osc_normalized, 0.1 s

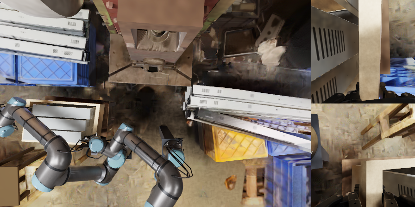R 129 367 252, -7 30 -95, 13 95 29, 36. L 336 800 250, 12 -27 -96, 13 96 -25, 34. Camera 427 1 1539, -5 -5 -100, 1 -100 5

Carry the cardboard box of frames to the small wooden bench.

[-0.002, 0.004, -0.003, 0.000, 0.000, 0.000, 0.99, 0.000, 0.005, -0.003, 0.000, 0.000, 0.000, 1.00]
